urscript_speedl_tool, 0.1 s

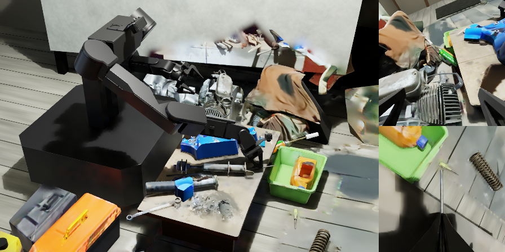R 298 1201 1463, 51 83 -24, 18 -37 -91, 3. L 37 1065 1906, 87 40 -28, -41 31 -86, 99. Camera 1215, 0 56 83, 100 0 0

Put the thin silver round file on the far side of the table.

speedl(in_tool([-0.007, -0.005, 0.006, -0.03, 0.02, -0.01]), a=5) # right
rq_move(255) # right
speedl(in_tool([0.000, 0.000, 0.000, 0.00, 0.00, 0.00]), a=5) # left
rq_move(1) # left
